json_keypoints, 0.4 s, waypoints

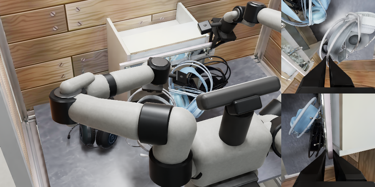R 541 -269 374, 25 26 -93, 97 -5 24, 19. L 405 39 356, 30 -1 -95, -88 37 -29, 7. Camera -433 366 1235, 67 -23 -71, -33 -94 0
{"right": {"points": [511.7, -300.6, 485.7, 522.4, -268.5, 368.9, 560.3, -270.2, 378.5]}, "left": {"points": [368.3, 40.2, 470.7, 392.9, 43.6, 352.5, 416.8, 33.6, 360.3]}}

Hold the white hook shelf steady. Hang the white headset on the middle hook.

{"right": {"points": [511.7, -300.6, 485.7, 527.4, -268.7, 370.1, 555.4, -270.0, 377.2]}, "left": {"points": [393.0, -44.1, 493.9, 417.2, -58.3, 376.8, 431.1, -71.3, 382.9]}}
